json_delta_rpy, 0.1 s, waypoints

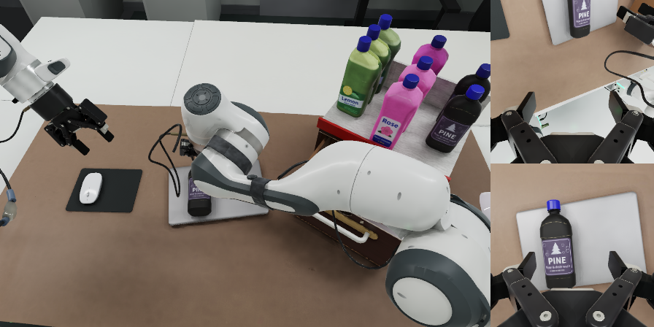R 560 145 185, 32 10 -94, 6 -99 -8, 88. L 479 386 310, -19 -54 -82, 5 -84 54, 88. Camera -4 -7 924, 60 6 -80, 8 -100 -1

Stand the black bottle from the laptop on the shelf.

{"right": {"position": {"x": -6.3, "y": 31.7, "z": -47.9}, "rotation": {"roll": -1.1, "pitch": 5.9, "yaw": 3.3}}, "left": {"position": {"x": -0.1, "y": -0.1, "z": 0.1}, "rotation": {"roll": 0.1, "pitch": -0.1, "yaw": -0.3}}}
